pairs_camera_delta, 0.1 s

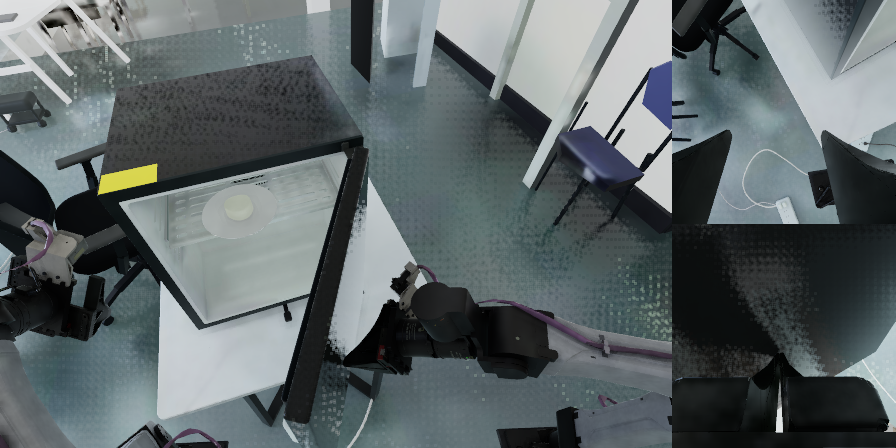R 25 220 581, -82 17 55, 52 62 58, 0. L -440 138 610, 4 -14 99, 96 28 0, 85. Camera 861, -3 -66 -75

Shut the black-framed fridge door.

R: position x=-46 y=-46 z=+28 rotation rx=+4.5 ry=+9.8 rz=+19.2 | L: position x=-2 y=-3 z=-5 rotation rx=+0.2 ry=+0.1 rz=-1.5 grip=+1
